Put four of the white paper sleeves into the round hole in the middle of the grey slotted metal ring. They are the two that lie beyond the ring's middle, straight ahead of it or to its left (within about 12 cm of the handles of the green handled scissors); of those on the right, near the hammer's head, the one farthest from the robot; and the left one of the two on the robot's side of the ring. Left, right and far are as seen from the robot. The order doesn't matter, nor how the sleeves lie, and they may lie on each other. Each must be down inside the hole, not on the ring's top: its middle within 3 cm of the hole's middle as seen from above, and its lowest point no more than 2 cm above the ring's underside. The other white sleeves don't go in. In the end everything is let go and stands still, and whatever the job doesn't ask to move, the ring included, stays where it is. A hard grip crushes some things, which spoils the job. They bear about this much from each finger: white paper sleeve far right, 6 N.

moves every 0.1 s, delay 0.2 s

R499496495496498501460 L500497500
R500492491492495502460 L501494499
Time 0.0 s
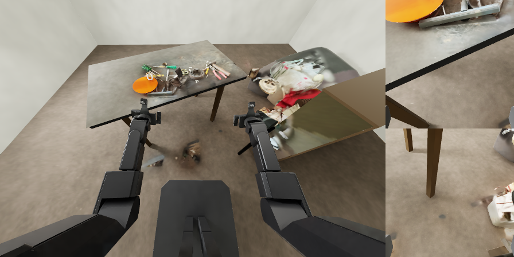C561 R577633346510554583599483499099e582608229 L436628348490550586599516502099e433608229

R500479484493494502460 L501488498
R505472476493495500460 L501480498
R503469471494496500471 L501475498
R501468472496496500486 L500475498
R500468475497496500500 L498477497
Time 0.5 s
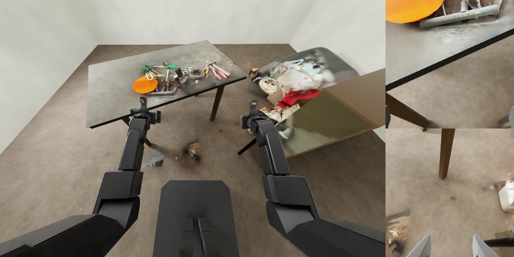C561 R574629338501568574599489509028e586607226 L437625347489552585599516502099e433608229

R501469474496496500500 L497478497
R501470473496496500500 L497478497
R501470474497496499500 L497478497
R501470473496496499500 L498477497
R500470473495496499500 L497476497
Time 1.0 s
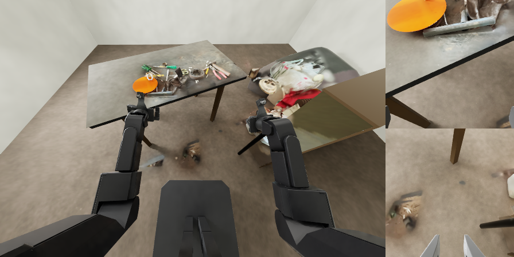C561 R572617324494575565598493517020e590605220 L437617346490551585599516502099e432608229

R501469474496496499500 L497475497
R500470474497496499500e526487495 L497475497
R500471473496497499500e532483496 L497476498
R499475474496495497500 L498478498
R497482484499496498500 L498482500
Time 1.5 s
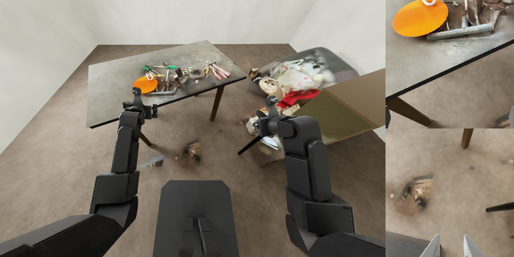C561 R571605311489582556597497523020e597602217 L437609344490552585599516502099e431608229

R498486487498497499500e542472505 L497482501
R499488485495497499500e556460509 L498483501
R504486485496494494500 L497483500
R499486491498496498500 L498485500
R495487495500497500500 L497487500
